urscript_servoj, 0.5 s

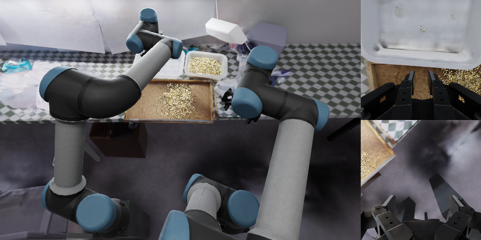R joints -205 -117 117 -88 -91 17, 321 -255 307, -3 1 -100, -66 -75 2, 85. L joints -203 -51 68 -106 -90 -19, 733 83 145, -1 0 -100, -6 -100 0, 21. Camera -89 -20 1018, 48 -2 -88, -3 -100 1
servoj([-3.5794, -2.0392, 2.0376, -1.5393, -1.5808, 0.2912]) # right
rq_move(0) # right
servoj([-3.5452, -0.8890, 1.1852, -1.8584, -1.5733, -0.3399]) # left
rq_move(192) # left

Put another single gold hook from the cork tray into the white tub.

servoj([-3.5859, -0.9856, 1.5185, -2.0960, -1.5721, -0.3813]) # left
